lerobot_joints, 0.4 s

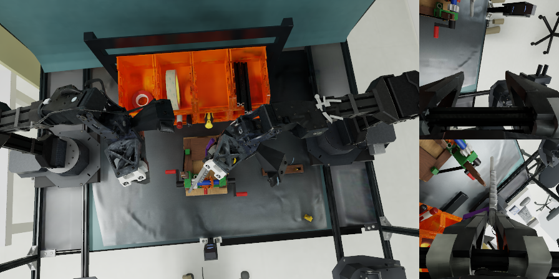R joints 8 -3 -10 8 66 -132, -94 -17 368, -21 56 -80, -71 48 52, 7. L joints -4 -6 -19 -25 98 -26, -110 130 413, -44 -23 -87, -86 -18 48, 54. Camera -198 -10 1043, 22 -1 -98, -8 -100 0
{"right_j1.pos": 8.2, "right_j2.pos": -2.6, "right_j3.pos": -10.4, "right_j4.pos": 8.3, "right_j5.pos": 66.5, "right_j6.pos": -132.3, "right_grip.pos": 13, "left_j1.pos": -4.0, "left_j2.pos": -6.3, "left_j3.pos": -18.6, "left_j4.pos": -25.0, "left_j5.pos": 98.1, "left_j6.pos": -25.9, "left_grip.pos": 97}

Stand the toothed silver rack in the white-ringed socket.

{"right_j1.pos": 9.2, "right_j2.pos": 2.9, "right_j3.pos": -18.7, "right_j4.pos": 0.1, "right_j5.pos": 79.6, "right_j6.pos": -158.6, "right_grip.pos": 0, "left_j1.pos": -4.0, "left_j2.pos": -6.3, "left_j3.pos": -18.6, "left_j4.pos": -25.0, "left_j5.pos": 98.1, "left_j6.pos": -25.9, "left_grip.pos": 98}
